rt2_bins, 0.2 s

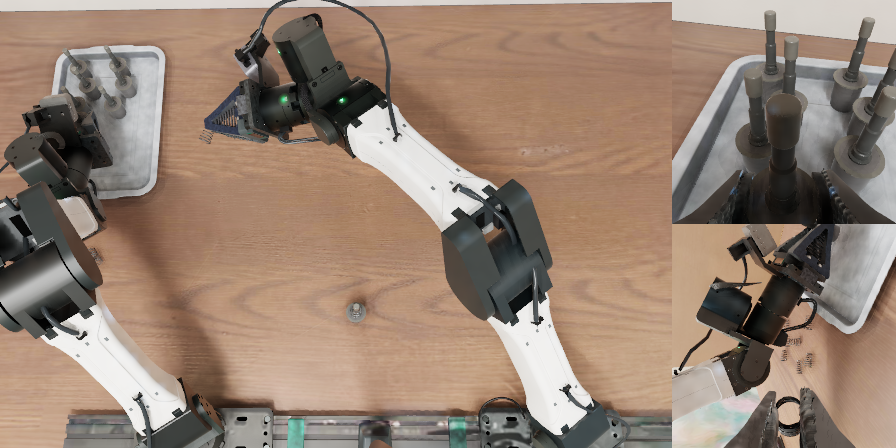R 416 226 185, -3 93 -37, 27 -35 -90, 13. L 496 490 55, 92 16 -36, 17 -99 1, 26. Camera 28 39 888, 32 2 -95, 0 -100 -2

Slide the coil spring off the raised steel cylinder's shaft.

0 128 128 128 128 128 128 255 128 128 126 127 128 127 255
